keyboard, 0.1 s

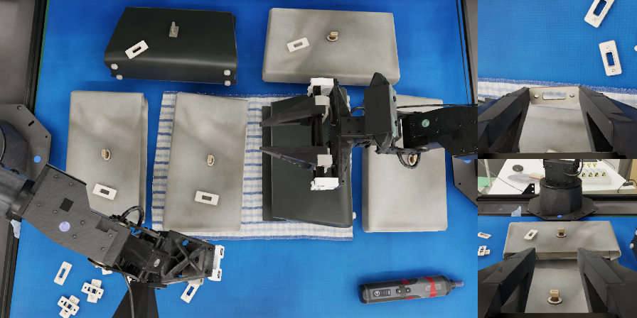R 36 572 157, -100 2 0, 0 0 100, 31. L -78 668 -23, 32 94 -15, -94 33 6, 36. Camera 778, -1 98 21, 100 1 0

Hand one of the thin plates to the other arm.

R> a1 L> d3 r9 w15 k1 l6 x11
